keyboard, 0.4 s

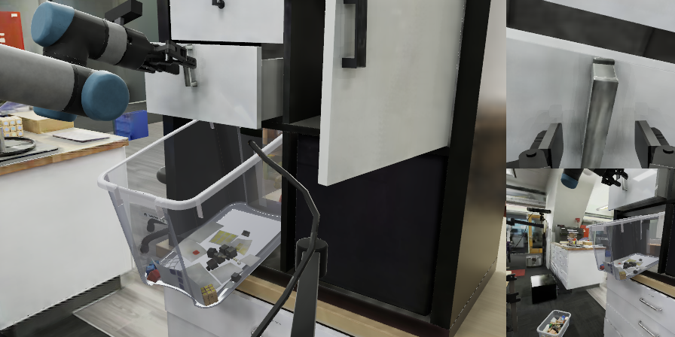R -152 93 1085, 68 30 67, 74 -28 -61, 47. Camera 570, 0 28 96, 100 0 0

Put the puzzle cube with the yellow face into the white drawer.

> a11 r4 s13 i2 j2
